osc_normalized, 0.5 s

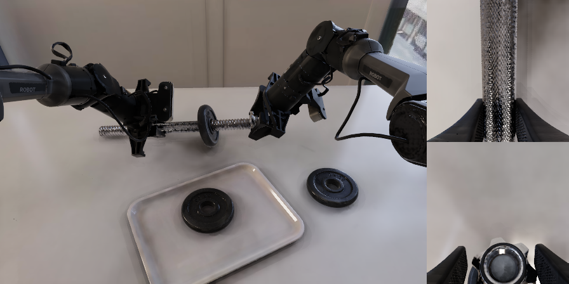R 542 -102 58, 20 49 -85, -98 9 -18, 58. L 564 111 34, 51 -34 -79, -83 3 -55, 25. Camera -2 -16 460, 77 1 -64, 0 -100 -2

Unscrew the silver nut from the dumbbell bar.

[-0.014, -0.002, 0.001, -0.003, -0.014, 0.009, 0.39, 0.000, 0.000, 0.000, 0.000, 0.000, 0.000, 1.00]
